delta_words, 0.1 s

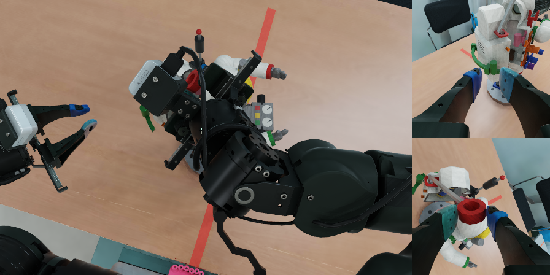R -12 521 243, -23 61 76, 60 -53 60, 28. L -179 626 238, 84 16 52, 51 8 -86, 16. Camera 912, 0 95 31, 100 0 0

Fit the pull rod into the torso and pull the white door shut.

R right 5 down 5 near 2 tipaway 1 tipleft 3 close 28 L right 0 open 1
